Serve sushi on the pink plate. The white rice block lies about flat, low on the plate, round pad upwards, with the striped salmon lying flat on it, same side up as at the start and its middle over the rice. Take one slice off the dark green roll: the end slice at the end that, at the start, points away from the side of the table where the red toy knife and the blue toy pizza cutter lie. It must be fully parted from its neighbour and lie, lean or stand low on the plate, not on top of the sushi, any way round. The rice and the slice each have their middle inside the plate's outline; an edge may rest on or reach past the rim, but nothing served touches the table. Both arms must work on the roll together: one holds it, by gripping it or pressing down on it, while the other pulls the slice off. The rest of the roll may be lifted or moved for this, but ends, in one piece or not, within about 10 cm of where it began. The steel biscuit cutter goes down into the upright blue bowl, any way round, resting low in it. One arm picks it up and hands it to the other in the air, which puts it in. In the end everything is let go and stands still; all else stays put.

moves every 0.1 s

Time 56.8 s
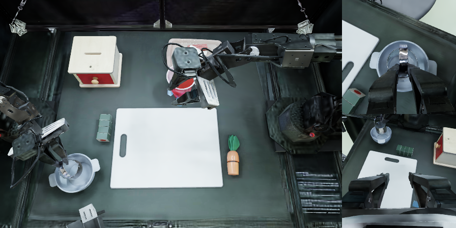C569 R503627309428567485522502403034 L431663270540570441417501444008

L493547498499499506493
L492540499499499506493
L492533499499499506493
L492527500499499505493
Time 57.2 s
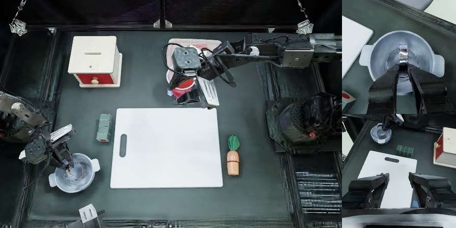C569 R503627309428567485522502403034 L431674270539570441416500445008

L491525500500499505493
L492518500500499505493
L493511500499499504493
L492509499500500504524
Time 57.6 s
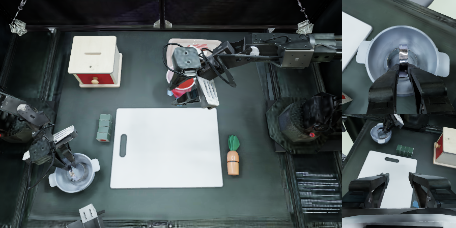C569 R503627309428567485522502403034 L431677270540570441417500444010

L491509499500500504524
L492508499500501504518
L491508499500501504500
L492508499500501504500
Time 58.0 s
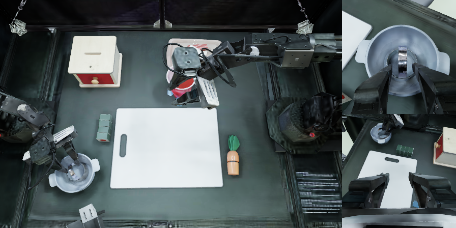C569 R503627309428567485522502403034 L431677270540571441417500444030

L492507499500501504500
L492507499500501504500
L493507500500500503500
L492507500500500504500
R487510500501497500500 L493492504499500503500
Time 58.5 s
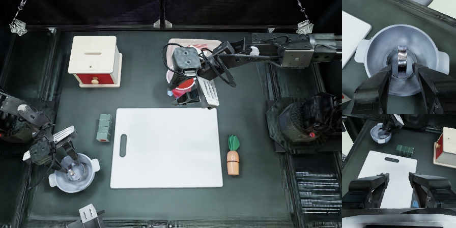C569 R503628309428568484523502403034 L430677270539571441417499444030

R472518500501494500500 L495477508499500501500
R458526500500491501490 L497466514503502501500
R451527501500490501490 L498464519508505503500
R449530502499490501488 L506478523520513509510
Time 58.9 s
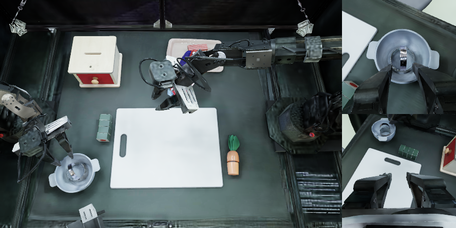C569 R490639308432569477535503406024 L430665275536575444416500446032

R449529501499490501493 L514492525529519513510
R449529500499490501491 L521505523535522514511
R449529500499490501494 L523512521537522514507
R449529500499489501492 L524517519538522512508
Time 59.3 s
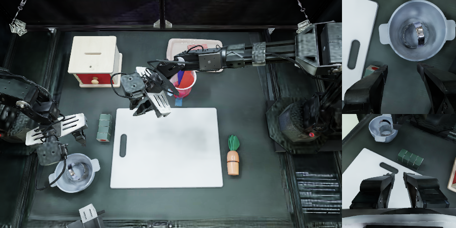C569 R473653308436570467548502412013 L437666284512596474406503467046

R449528501499489502494 L525519518539522510505
R449526502500489502494 L525520517539521507505
R449524502500490502500 L524520516538521506500
R459517501500491502494 L520517513531517504500
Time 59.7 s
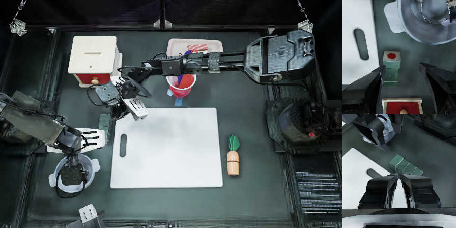C569 R456666307442570459559501419001 L445672290502599517400503492051

R469509502501493502500 L515514510524513503500
R481499502501496503500 L508508506514507502500
R490492503500499503500 L503505502506504501500
R494487503500500503500 L500503501503501501500
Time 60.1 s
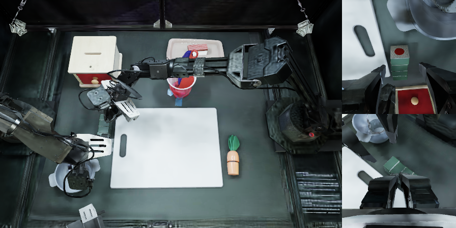C569 R451670307444570456563501422000 L448674292502595532400502501052

R495486502500500503500 L500502499
R496487502 L499502499
R496487503 L498502498
R496487503 L498502499
R495485503500500503500 L498502499
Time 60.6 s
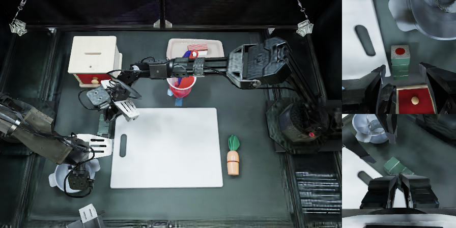C569 R451670307444570456563501422000 L449674292502595532400502501052

R496487503 L498503499
R496488502 L498503499
R496487502500501503500 L498502499
R496486502500501503500 L498502500
R496487503500501503500 L498502499
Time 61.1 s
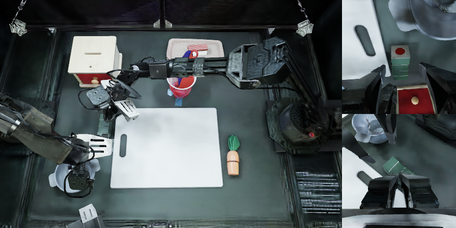C569 R451670307444570456563501422000 L449674292502595532400502501052

R497487502 L499502499
R497486501 L499502499
R490491494500500503500 L498515506501502502500
R483495487500500504500 L496528513501503503500
R481500484500500504500 L495532515501502504500
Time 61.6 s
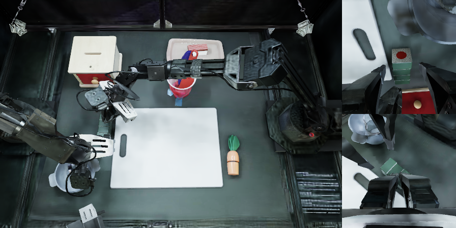C569 R448672306443570456562502422000 L449678293503595532400502503052

R482502483500499503500 L494530515501501503500
R488502488 L493526513501500503500
R492502495 L494523510
R495502498 L493516508502500503500
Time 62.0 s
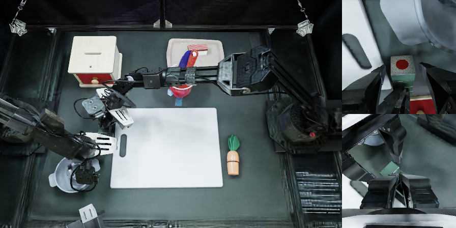C569 R445676303443569456562502422000 L449686296502595531400501504052

R497505498 L493510506
R498505498 L493507505501500502460
R500504498 L493506504501500502460
R501503498 L494506504501499502462
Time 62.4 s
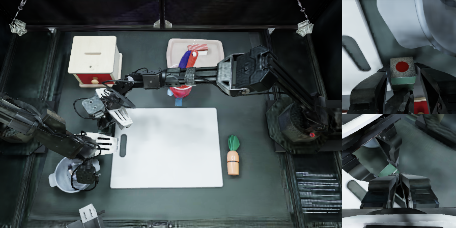C569 R444676303441567456562503422000 L449686297502595531400501504036

R502504497 L493506504501499502465
R502504498 L493506504501500502465
R502504498 L494506505501500503465
R501503498 L494505504
R502505498 L493506504
R502505498 L494506505
R501503498 L493506505
R502504497 L494506504
R502504497 L493506505502499502490
R502503497 L494505504
R502503498 L493505505
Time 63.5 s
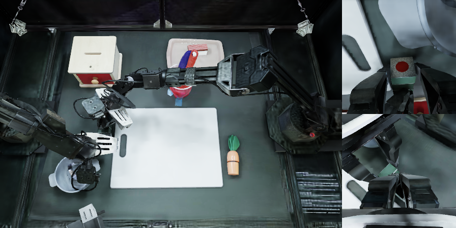C569 R444676303441567456562504422000 L449686297502595531400501503036

R502503498 L493506505501500503490
R502503498 L494505504501501503490
R501503498 L493506505502500503490
R502504498 L493505504
R501502499 L493506505502500503490
R502504497 L494506505
R502503499 L493506504
R501503498 L494506505
R502503497 L494506505
R502503497 L494506505
R501503498 L493506504
R502504498 L494505504
R502503497 L494505504
R501502498 L494505504
R502503497 L494505504
R502503498 L495503499503500502490
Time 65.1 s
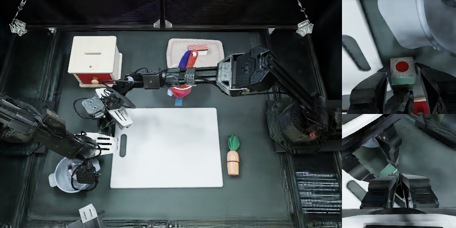C569 R444676303441567456562504422000 L449687297502595532400501504036

R502503498 L496501495504501501490
R501504498 L496500492505501501490
R502504498 L497499489504501501490
R502503498 L498494485503501501490
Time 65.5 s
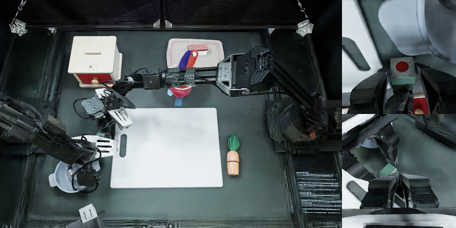C569 R444676302440567456562504422000 L449686296502593537400500503036

R502505498 L499490482
R503505500 L502487482
R503504501 L503487485
R503504502 L502491491
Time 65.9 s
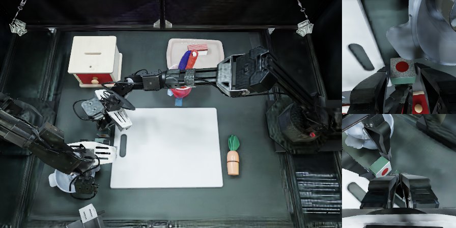C569 R444676302440567456562504422000 L449683291501593538400499504036

R503504501 L501494494
R503503502 L500497496
R503504501 L500497496
R503504501 L500497497
R503503501 L500498496
R503504501 L501497496
R502502501 L500497496
R503503501 L500497497
R503503501 L500497497
R503503502 L500497497
R502502501 L500497497
R502502501 L501498496
R503503502 L500497497
R503504501 L500497496
R502502501 L500497497
R503503501 L501497496
R502481502 L500497497
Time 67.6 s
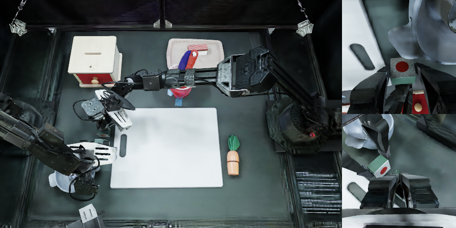C569 R444676302441567456562504422000 L449683291501593538400499504036

R501459503501500501500 L500498497
R519453501501503501514 L500497497
R534446500500506502507 L500497497
R550448500500509503508 L501481502499499499490
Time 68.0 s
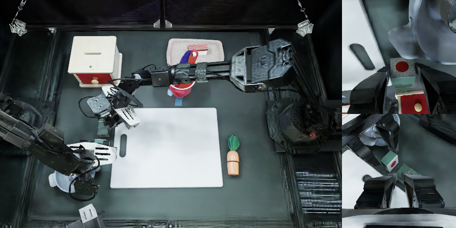C569 R454669302443571459560502420007 L449682291501593538400499504036

R559456499500511503500 L503465506499498498490
R564462498500512502510 L508458517498482498490
R565465498500512502507 L511460527499467499490
R567468495500511501511 L512469533499456500490
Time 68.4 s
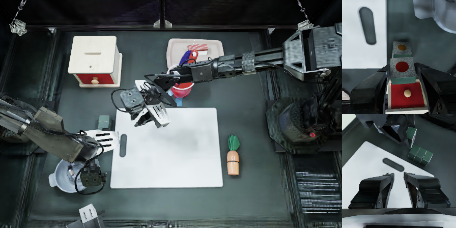C569 R478660303438572468548502412018 L451670297493593536402501479036

R567469495500511501508 L513477534499453500490
R567471496500511501511 L514482532499451500490
R567472496500511501507 L514483532499451500490
R563474497501510501509 L514483531499452500490
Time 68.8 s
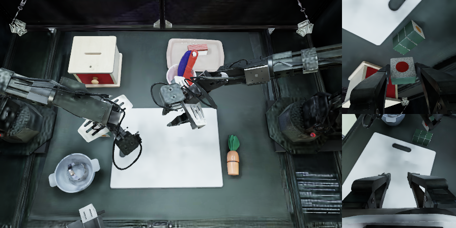C569 R502652302435573477535501406031 L455663310474593525432502426036

R560477497501509501506 L515483531499452499490
R545483497501506501506 L515485531499452500490
R532487498501504501500 L517485531499452499490
R516493498 L517487531498452499490
